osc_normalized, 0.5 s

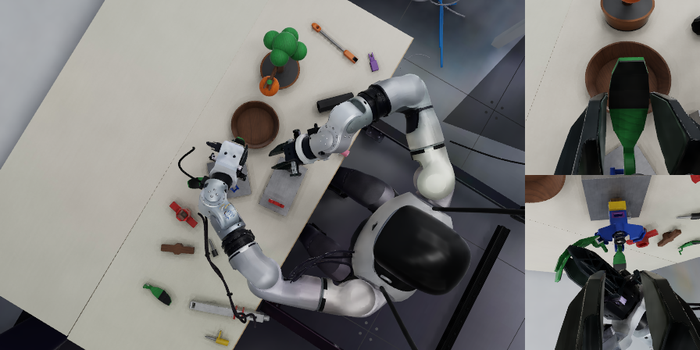R 305 -6 183, 46 51 -73, -67 73 9, 25. L 397 11 133, 15 -79 -59, -98 -20 2, 27. Camera 293 65 1083, 2 -3 -100, -83 -56 0

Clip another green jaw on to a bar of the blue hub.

[0.000, 0.000, 0.000, 0.000, 0.000, 0.000, 0.38, 0.037, 0.042, 0.011, -0.044, 0.011, 0.064, 0.61]
